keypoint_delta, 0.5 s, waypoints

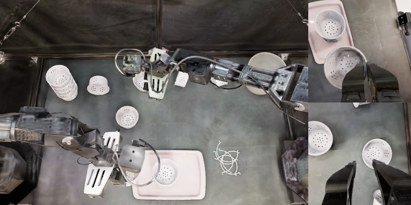R -34 863 441, -40 90 15, 9 -12 99, 26. L -84 757 117, 40 86 -31, -22 -24 -95, 1. Camera 955, -1 92 40, 100 1 0

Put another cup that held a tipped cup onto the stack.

R495504509495498495497498504 L506500501503499505502497497
